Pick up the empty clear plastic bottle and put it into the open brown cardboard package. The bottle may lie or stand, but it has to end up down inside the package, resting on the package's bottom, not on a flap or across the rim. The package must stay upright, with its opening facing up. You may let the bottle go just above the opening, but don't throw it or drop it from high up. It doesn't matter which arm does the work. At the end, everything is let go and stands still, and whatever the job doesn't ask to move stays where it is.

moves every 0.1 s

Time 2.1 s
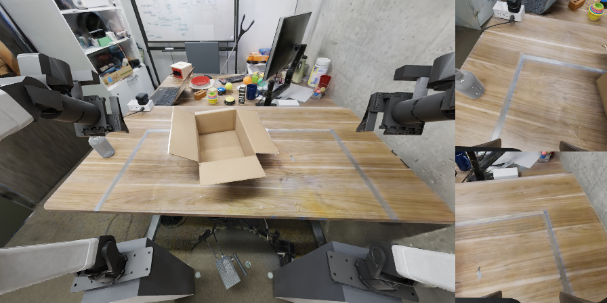C547 R617578344517565574598498479074 L410581349490568572599498515074

L487503503501497501500
L474505507502494501500
L463511508502492501500
L460518508500492501500
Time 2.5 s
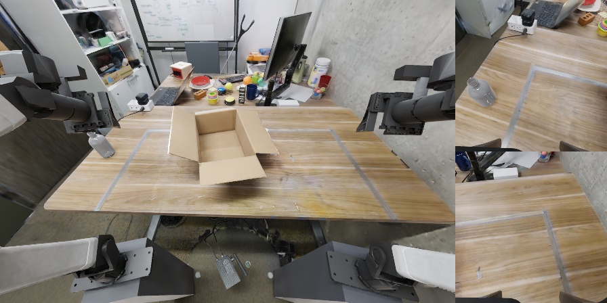C547 R617578344517565574598498479074 L401577352482562577597499524074

L462527508497493501500
L463534507495493500500
L463536507495493499500
L462538507495492499500
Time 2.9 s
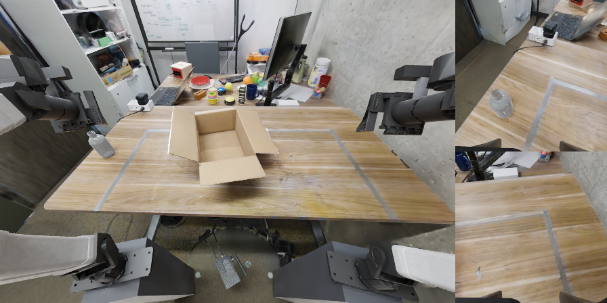C547 R617578344517565574598498479074 L387579357472557577594500534074

L473536504495495498500
L474537504495495498500
L471538507495494498500
L466540509496492498500
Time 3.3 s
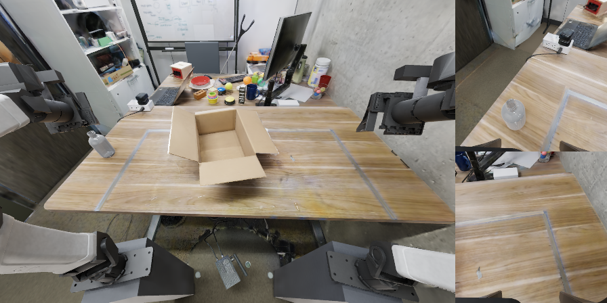C547 R617578344517565574598498479074 L378581360466554577592500540074

L474539505494494498500
L479535505495494498500
L481532507496495498500
L480531507496494498500
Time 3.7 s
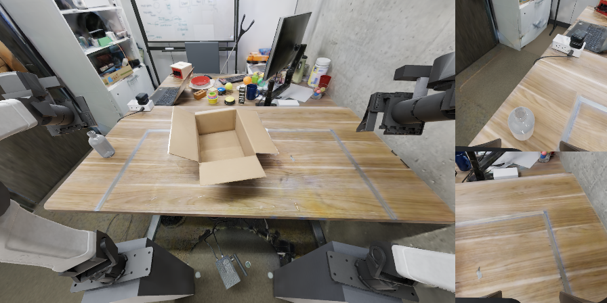C547 R617578344517565574598498479074 L369588365462554575589500545074

L482530505496494497500
L484524504497495498500
L489518503498496498500
L491516503497497498500
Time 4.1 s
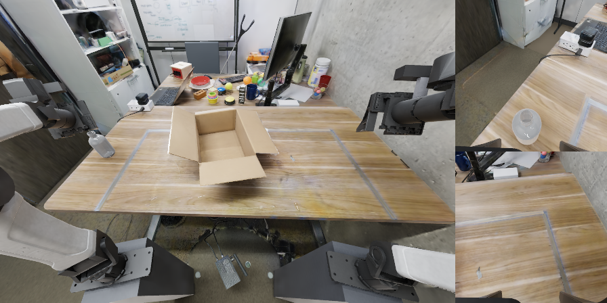C547 R617578344517565574598498479074 L365592367460555574588500548074

L492516504497497498500
L491516505498497498500
L491516505498497498500
L490516505497498498500
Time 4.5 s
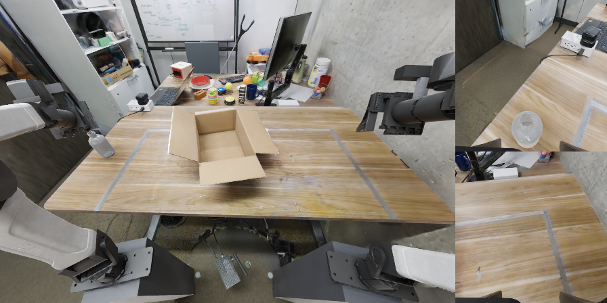C547 R617578344517565574598498479074 L364593368460555573587500548074

L491515505497498499500
L493514503498498499500
L495513501498498499500
L496513500497498498500
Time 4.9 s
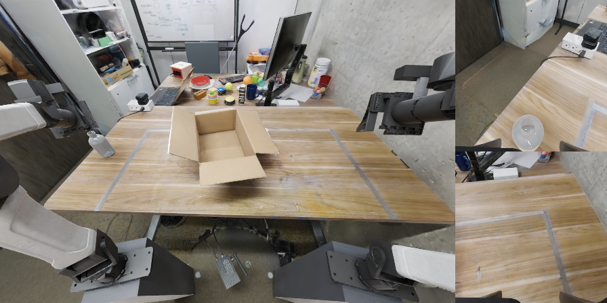C547 R617578344517565574598498479074 L363594370459554573587500549074

L497514499497498498500
L497513499497499498500
L497514499497498498500
L497514499497498498500
L497514498497498498500
L497514498497498498500
L497514499497498498500
L497514499497499498500
L497514499497499498500
L497514499497498498500
L497514499497499498500
L497514499497499498500
L497514499497498498500
L497514499497498498500
L497514499497499498500
L497514499497499498500
L497514499497499498500
L497514499497499498500
L497514499497499498500
L498512499497499498500
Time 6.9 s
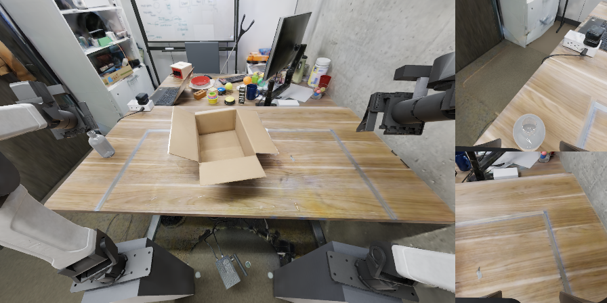C547 R617578344517565574598498479074 L362596369459556572587500549074

L499507499
L500503499
hold
hold
L497506504499499500491
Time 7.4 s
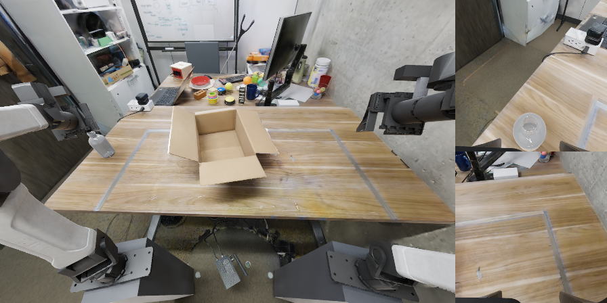C547 R617578344517565574598498479074 L362597370459556572587500549070

L494510509499499500491
L490516515499499500493
L488517519
L489514517
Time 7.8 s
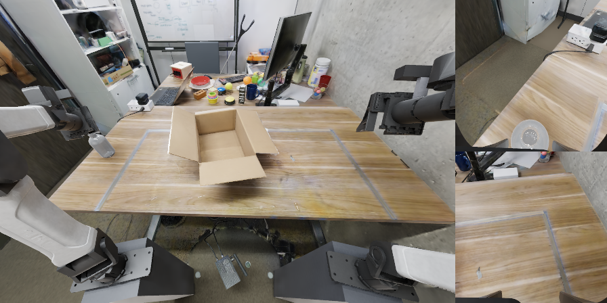C547 R617578344517565574598498479074 L359602374459558571587500550058

L491510515
L493505511
L494502509
L496500505502499501460
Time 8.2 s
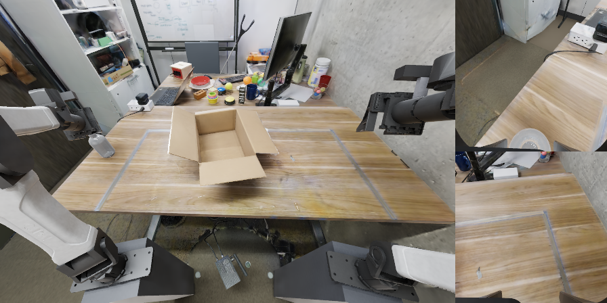C547 R617578344517565574598498479074 L357605377459558571587500550051

L498499504501499501460
L499499502501500500460
L499500501501500500478
L499500501500500500480
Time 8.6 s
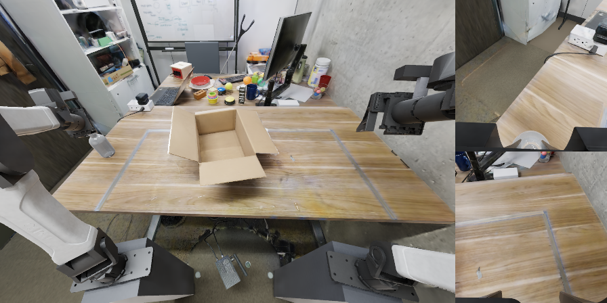C547 R617578344517565574598498479074 L357604378459557571587500550022

L499500501500500500480
L500500502501500500480
L500491501
L501481501
L503464500
L505449501
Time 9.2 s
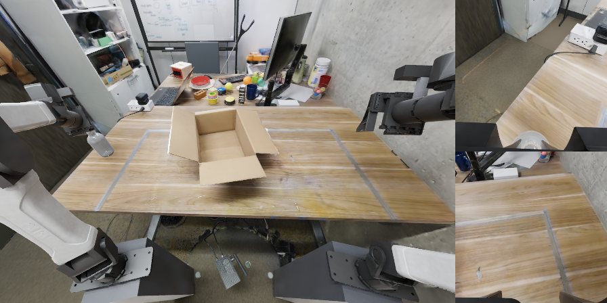C547 R617578344517565574598498479074 L357601377460560569587500550022

L511433499503502502490
L517420497505503503490
L527413495507505504490
L524431499508505504490
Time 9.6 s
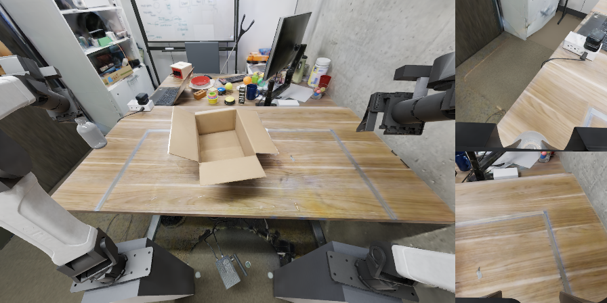C547 R617578344517565574598498479074 L359586375461562568587500549022

L531435497507506504490
L538445492504507502490
L547444490503509502490
L545444492505509503490
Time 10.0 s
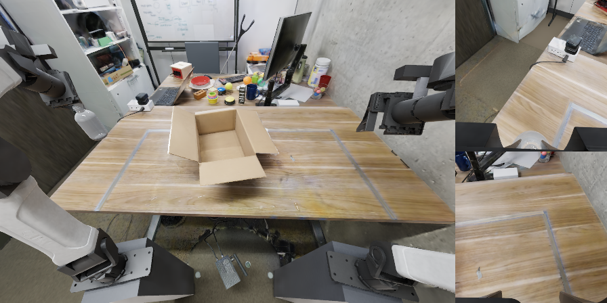C547 R617578344517565574598498479074 L369572374466562571590500544022

L539447492507508503490
L525463493506505503490
L515478494504503502490
L510488496
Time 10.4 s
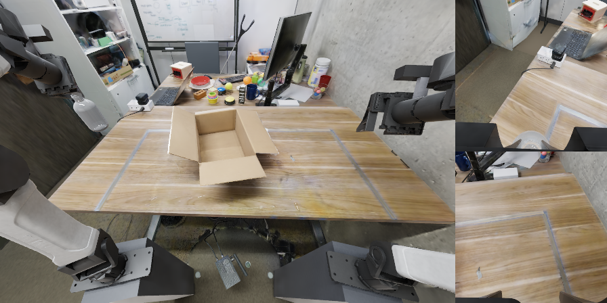C547 R617578344517565574598498479074 L377561373469558575592500539022

L508490496
L508490496
L508490496
L508490496
L508490496
L508490496
L508490496
L508489496
L508490496
L506491497
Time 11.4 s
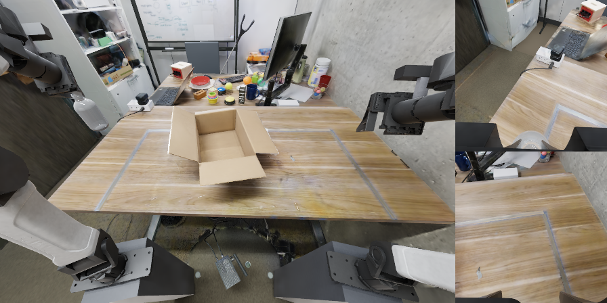C547 R617578344517565574598498479074 L378560373469557576592500538022

L504494498
L503495498
L503496498
L503496498
L503496498
L503496498
L503496498
L503496498
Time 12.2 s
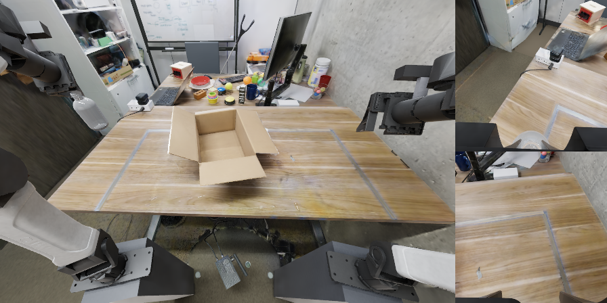C547 R617578344517565574598498479074 L379558372469557576593500538022

L502498499
hold
hold
hold
L510496498499502500490
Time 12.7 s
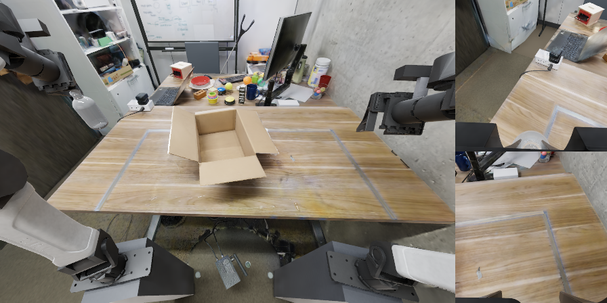C547 R617578344517565574598498479074 L379558372469557577593500537022

L520490496499504500490
L531481494500507500490
L535471494503508501490
L534469493504508501490
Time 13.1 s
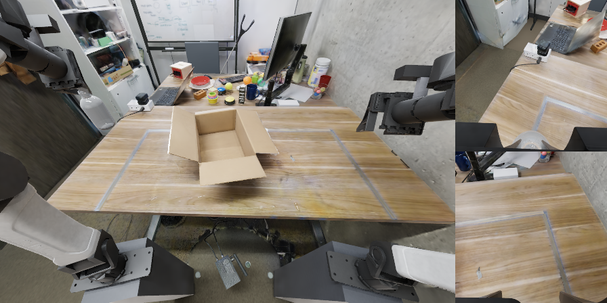C547 R617578344517565574598498479074 L390555370476559577595500530022

L536472493504508501490
L537478494503509501490
L538481495502510500490
L526486497501507500490
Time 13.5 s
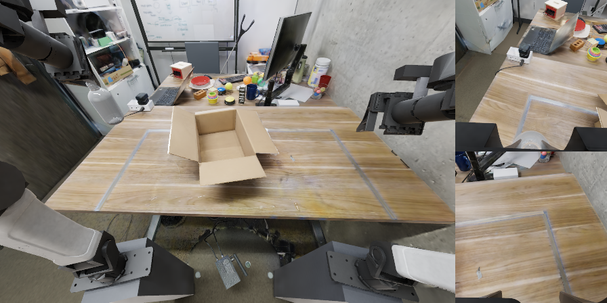C547 R617578344517565574598498479074 L403548367485558580598500519022

L527487497501507500490
L532488496501509500490
L540486496502511500490
L529487497502508500490
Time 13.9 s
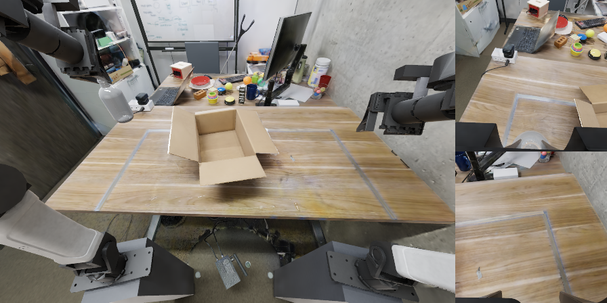C547 R617578344517565574598498479074 L413546366492558581600500510022

L529488497502508500490
L532490497501509500490
L540491497501511500490
L529492499501508500490
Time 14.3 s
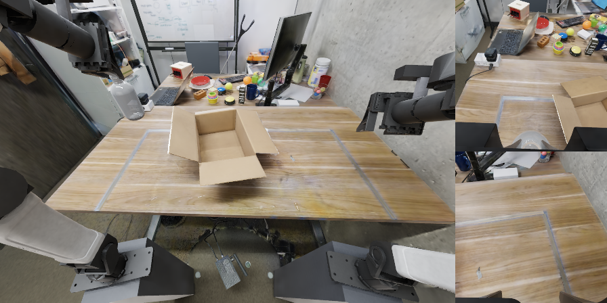C547 R617578344517565574598498479074 L426542365503557582600500497022

L529495500501508500490
L532497500500509500490
L541499500500512500490
L529499502500508500490
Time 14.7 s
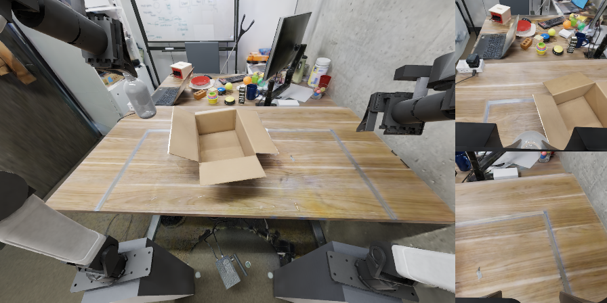C547 R617578344517565574598498479074 L438540363513556582599500485022

L530504504499508500490
L534505506499509500490
L542508507498511501490
L531509509498508501490
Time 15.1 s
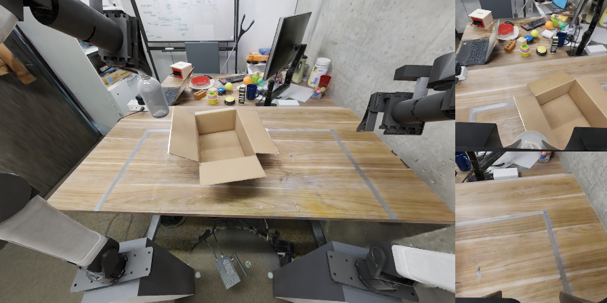C547 R617578344517565574598498479074 L448539361521555581597500475022

L531513510497508501490
L534514510498508501490
L543514510498510500490
L533513511499507500490
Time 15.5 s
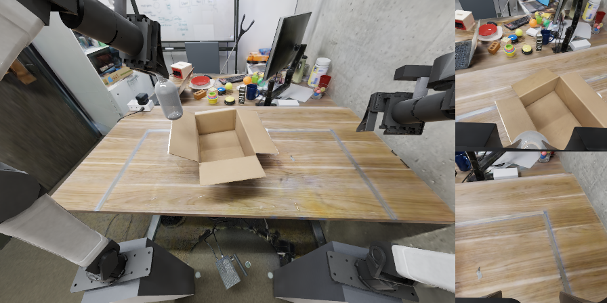C547 R617578344517565574598498479074 L460540361529555578594500465022

L532517512498507501490
L535519513498507501490
L542525513498509501490
L533524513497506501490
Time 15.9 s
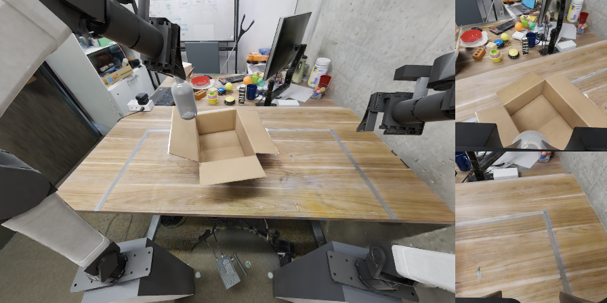C547 R617578344517565574598498479074 L472542363538553576589500455022

L529531513496505502490
L531538515495505502490
L537545516495506503490
L529544513494505504490
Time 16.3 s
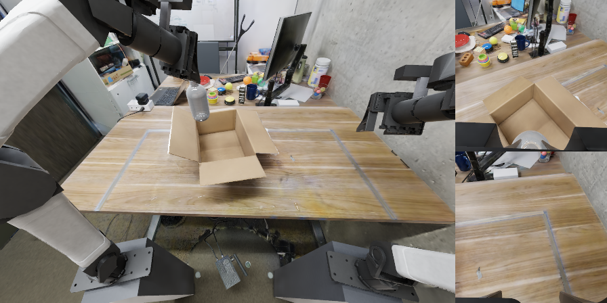C547 R617578344517565574598498479074 L482546365543552574586500450022

L525548512494504504490
L523549513495503503490
L526555513495503503490
L520548509495503503490
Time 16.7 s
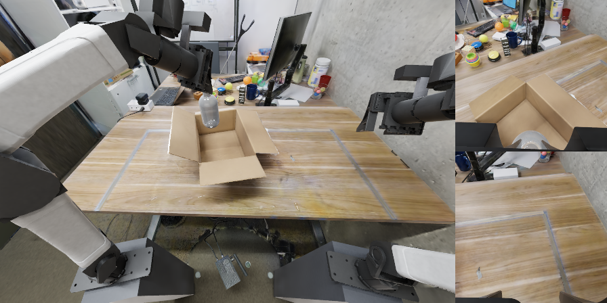C547 R617578344517565574598498479074 L490556367546552572584500446022

L516552509495502503490
L515556511495501503490
L516562509495502504490
L512551506495502504490
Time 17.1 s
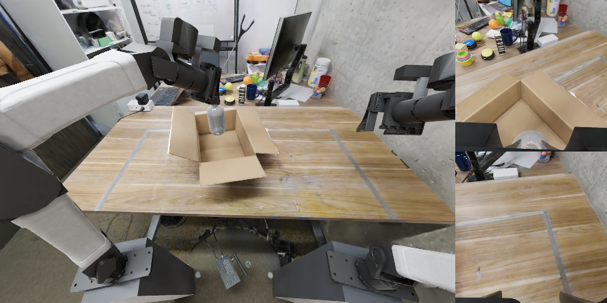C547 R617578344517565574598498479074 L494566369548552571583500444022

L509555506494501504490
L509558507495501503490
L509566506495501503490
L507560503494501504490
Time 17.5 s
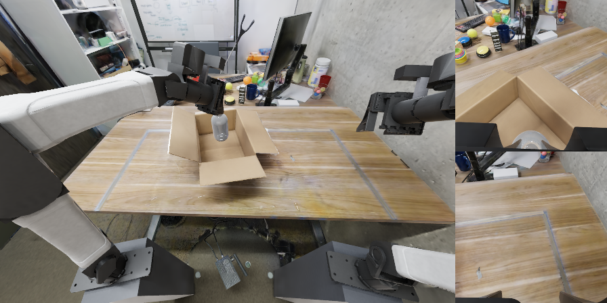C547 R617578344517565574598498479074 L497575371549551571582500443022

L505561502493501505490
L505561503495500504490
L504562502495500503490
L502567500494500504490
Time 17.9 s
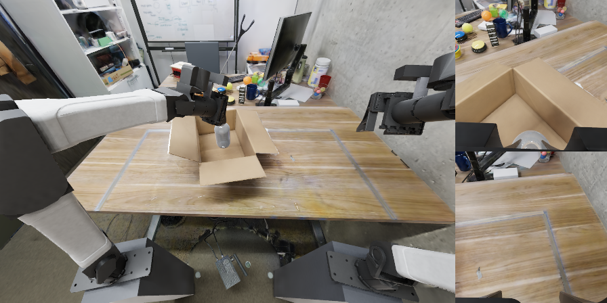C547 R617578344517565574598498479074 L499588372549551570582500443022

L500568500494500505490
L499561499494500504490
L498555498494500504490
L498545497494500504490
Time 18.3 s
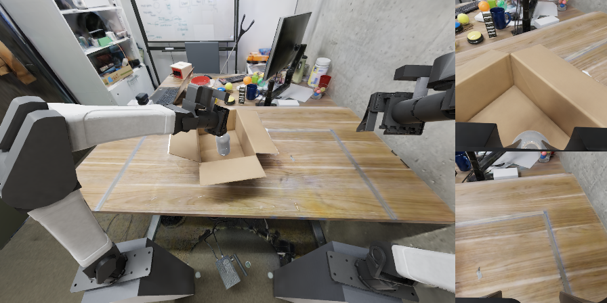C547 R617578344517565574598498479074 L499598372549552570582500443022

L498538498495500503490
L499532498496500503529
L498530498495500503529
L498529497495500504526
